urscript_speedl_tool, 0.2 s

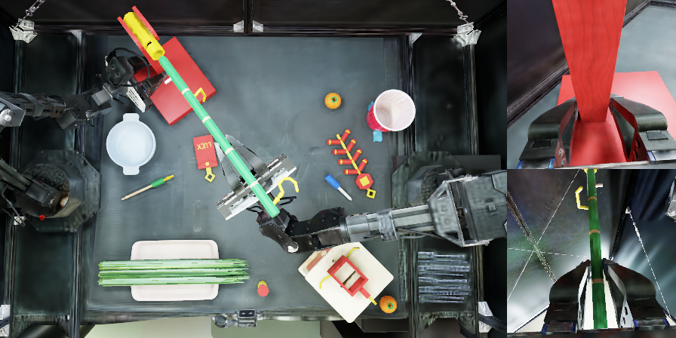R -34 632 82, -56 -33 76, -81 3 -59, 13. L -214 949 320, 74 34 58, 61 1 -79, 32. Camera 1005, 2 100 6, 100 -2 0

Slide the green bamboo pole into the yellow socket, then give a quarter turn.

speedl(in_tool([0.014, 0.000, 0.015, 0.00, 0.00, 0.00]), a=5) # right
rq_move(255) # right
speedl(in_tool([-0.003, 0.000, 0.001, 0.00, 0.00, 0.00]), a=5) # left
rq_move(255) # left
